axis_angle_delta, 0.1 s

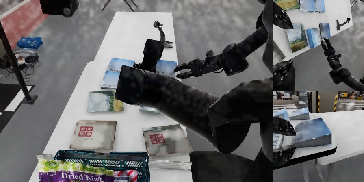R 235 -452 42, 72 -42 -56, -53 19 -83, 25. L 377 -11 280, -33 -73 -60, -91 41 1, 81. Camera 443 616 764, 2 -78 -63, -100 -3 0

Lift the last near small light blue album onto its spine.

right position: 0.5 -0.2 -1.3; rotation: 0.15 0.80 0.58 0.9; gripper: 2.4
left position: 0.0 0.0 0.0; gripper: 8.1
